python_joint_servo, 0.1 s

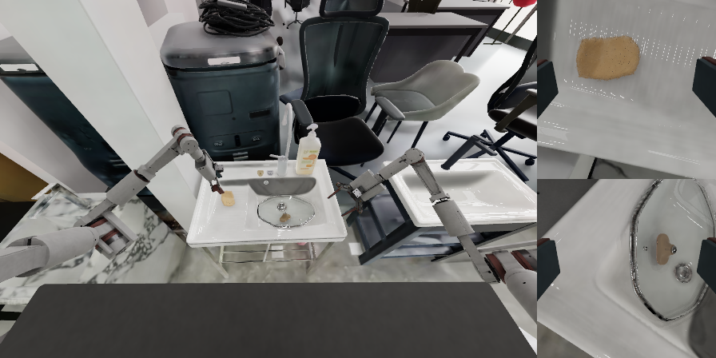R joints 134 -54 -118 -75 86 102 -109, 492 -278 119, -15 61 -78, 78 56 29, 78. L joints -123 -77 136 -99 -37 100 24, 602 205 121, 10 -19 -98, -97 -24 -5, 78. Torso joints 615. Base. Head 0 52. Camera 115 -1 778, 62 -1 -78, 0 -100 0
right.servo_j([2.339, -0.936, -2.055, -1.308, 1.503, 1.781, -1.905])
right.gripper.move(0.078)
left.servo_j([-2.149, -1.341, 2.378, -1.733, -0.641, 1.737, 0.414])
left.gripper.move(0.078)
torso.move(0.615)
base.move(0.000, 0.000, 0.000)
head.move(0.000, 0.906)

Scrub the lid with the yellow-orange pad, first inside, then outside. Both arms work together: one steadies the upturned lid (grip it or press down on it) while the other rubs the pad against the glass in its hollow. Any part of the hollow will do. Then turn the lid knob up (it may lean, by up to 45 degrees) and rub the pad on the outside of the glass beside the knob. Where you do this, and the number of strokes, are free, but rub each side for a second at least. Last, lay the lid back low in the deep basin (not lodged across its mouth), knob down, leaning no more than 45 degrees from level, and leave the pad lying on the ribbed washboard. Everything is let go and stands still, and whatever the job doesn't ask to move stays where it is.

base.move(0.010, -0.001, 0.002)
head.move(0.000, 0.905)
